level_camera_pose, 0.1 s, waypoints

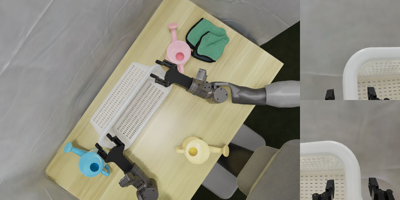R 22 852 155, -91 -20 37, 36 10 93, 47. L -168 854 -107, -65 -19 73, 76 -10 65, 47. Camera 1042, 0 100 5, 100 0 0
R505713289409480537536510593047 L458714223435481573576490565047

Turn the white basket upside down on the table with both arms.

R505714289409481538536510593048 L458714223435482574576490565048
